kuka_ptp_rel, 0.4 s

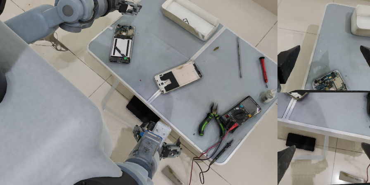R joints -122 71 21 142 7 -38 9, 236 -159 290, 65 13 -75, 22 -97 2, 101. L joints 62 -60 -8 -127 -74 42 -70, 485 201 368, 74 8 -67, 16 -99 6, 92. Camera 33 -239 1126, 28 24 -93, 66 -75 0

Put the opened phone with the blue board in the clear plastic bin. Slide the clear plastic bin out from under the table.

R: PTP_REL {A1 25.00, A2 -25.46, A3 -24.28, A4 -1.44, A5 48.20, A6 -1.54, A7 45.59}
L: PTP_REL {A1 -26.79, A2 16.97, A3 27.05, A4 1.06, A5 -30.38, A6 -26.30, A7 -15.59}
L: GRIP(91.0)
